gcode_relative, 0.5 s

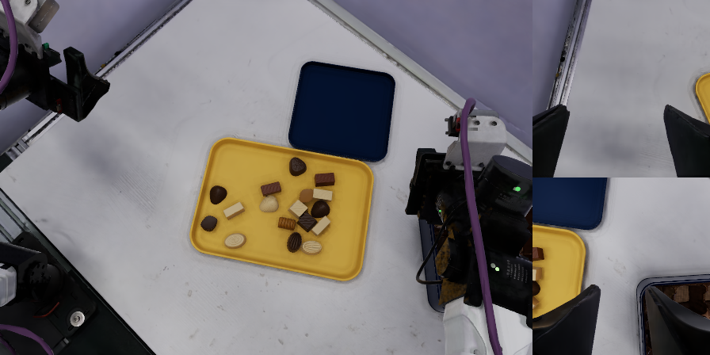R 534 -64 140, 57 45 -68, 63 -78 2, 41. L 293 421 223, 84 17 -51, 20 -98 0, 86. Camera 247 -6 762, 19 20 -96, 68 -73 -2

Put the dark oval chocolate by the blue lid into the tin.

T1 G91 G1 X-26.4 Y64.9 Z-19.4 A0.0 B1.3 C3.4 S40.4
